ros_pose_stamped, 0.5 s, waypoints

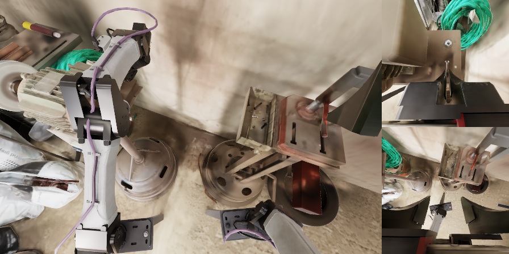R 163 -288 1355, 69 -14 -71, -20 -98 -1, 87. L 554 242 1082, 30 77 -57, 94 -34 4, 5. Camera 60 8 1552, 46 -7 -88, -8 -100 4
right_pose: {position: {x: 0.1634, y: -0.2885, z: 1.3554}, orientation: {x: 0.919, y: -0.093, z: 0.380, w: 0.036}}
right_gripper: {position: 0.0870}
left_pose: {position: {x: 0.5541, y: 0.2417, z: 1.0825}, orientation: {x: -0.719, y: -0.515, z: -0.390, w: 0.255}}
left_gripper: {position: 0.0054}

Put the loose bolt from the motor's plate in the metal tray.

right_pose: {position: {x: 0.1633, y: -0.2884, z: 1.3553}, orientation: {x: 0.920, y: -0.092, z: 0.380, w: 0.035}}
left_pose: {position: {x: 0.5582, y: 0.0819, z: 1.0716}, orientation: {x: -0.848, y: -0.339, z: -0.376, w: 0.157}}
left_gripper: {position: 0.0000}
